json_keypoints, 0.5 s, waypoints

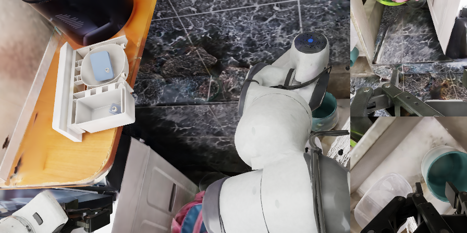R 673 -135 226, 6 9 -99, 71 -70 -2, 38. L 241 274 589, 46 1 -89, 1 100 2, 88. Camera 165 -197 1218, 39 41 -83, 17 -91 -37
{"right": {"points": [666.2, -146.5, 345.5, 652.4, -115.0, 226.9, 694.0, -155.7, 225.5]}, "left": {"points": [185.7, 272.5, 695.9, 241.3, 327.5, 590.1, 240.3, 219.7, 588.5]}}

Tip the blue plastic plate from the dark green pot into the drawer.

{"right": {"points": [668.3, -147.4, 343.7, 654.9, -116.0, 225.1, 696.2, -156.3, 223.8]}, "left": {"points": [185.7, 272.4, 695.9, 241.3, 327.8, 590.1, 240.3, 219.4, 588.5]}}
